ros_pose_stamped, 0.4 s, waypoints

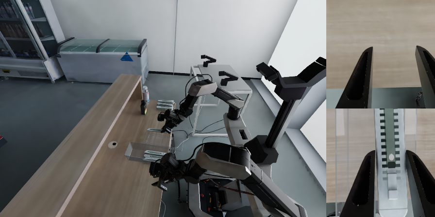R 501 -159 106, 63 -5 -77, -8 -100 0, 22. L 500 204 136, 71 -4 -70, -6 -100 0, 33. Camera 422 538 864, 8 -78 -62, -99 -11 0
right_pose: {position: {x: 0.5015, y: -0.1594, z: 0.1060}, orientation: {x: 0.940, y: -0.038, z: 0.338, w: 0.013}}
right_gripper: {position: 0.0224}
left_pose: {position: {x: 0.4999, y: 0.2044, z: 0.1355}, orientation: {x: 0.922, y: -0.028, z: 0.386, w: 0.013}}
left_gripper: {position: 0.0330}

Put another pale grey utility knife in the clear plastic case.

right_pose: {position: {x: 0.5020, y: -0.0195, z: 0.0998}, orientation: {x: 0.941, y: -0.026, z: 0.336, w: 0.008}}
right_gripper: {position: 0.0000}
left_pose: {position: {x: 0.4998, y: 0.2042, z: 0.1355}, orientation: {x: 0.922, y: -0.028, z: 0.386, w: 0.013}}
left_gripper: {position: 0.0337}
